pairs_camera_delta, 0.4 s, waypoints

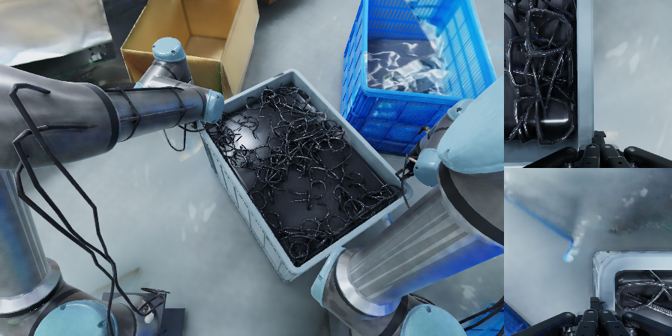R 462 29 835, 3 45 89, -85 48 -21, 0. L -202 -153 956, 2 46 89, -85 47 -22, 0. Camera 1126, -3 -45 -89

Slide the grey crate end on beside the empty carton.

R: position x=-7 y=+11 z=-3 rotation rx=-0.5 ry=+0.3 rz=+0.7 | L: position x=+5 y=-12 z=+4 rotation rx=+0.5 ry=+1.3 rz=+1.6
